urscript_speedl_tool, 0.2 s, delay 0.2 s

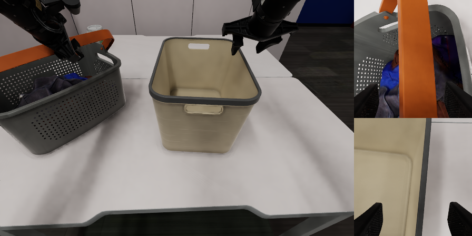R 187 179 457, 0 84 55, 100 -1 2, 59. L -269 171 441, -2 73 68, 67 52 -53, 62. Camera 424, 1 69 72, 100 -1 0

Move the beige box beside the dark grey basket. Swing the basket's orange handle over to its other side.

speedl(in_tool([0.000, 0.000, 0.000, 0.00, 0.00, 0.00]), a=5) # right
rq_move(103) # right
speedl(in_tool([0.001, 0.000, 0.002, 0.00, 0.00, 0.00]), a=5) # left
rq_move(99) # left
